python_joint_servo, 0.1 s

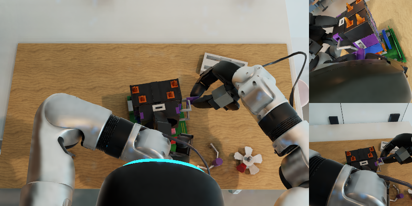R joints -56 -37 50 19 25 54 27, 320 -52 107, -40 79 -46, 86 15 -50, 13, tips -30 75 133, -27 95 125, -56 40 57. L joints -77 21 -89 -23 85 -69 -47, 269 14 145, 100 -2 -1, -1 -1 -100, 2, tips -2 79 127, 2 87 129, 43 42 57. Camera 0 0 859, 38 4 -92, 9 -100 -1
right.servo_j([-0.970, -0.641, 0.880, 0.325, 0.442, 0.949, 0.464])
right.gripper.move(0.013)
right.move_thumb(-0.030, 0.075, 0.133)
right.move_index(-0.027, 0.095, 0.125)
right.move_middle(-0.056, 0.040, 0.057)
left.servo_j([-1.347, 0.373, -1.558, -0.401, 1.480, -1.210, -0.823])
left.gripper.move(0.002)
left.move_thumb(-0.002, 0.079, 0.127)
left.move_index(0.002, 0.087, 0.129)
left.move_middle(0.043, 0.042, 0.057)

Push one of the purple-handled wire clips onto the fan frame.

right.servo_j([-0.964, -0.643, 0.877, 0.306, 0.447, 0.959, 0.459])
right.gripper.move(0.000)
right.move_index(-0.028, 0.095, 0.125)
left.gripper.move(0.000)
left.move_index(0.002, 0.087, 0.130)
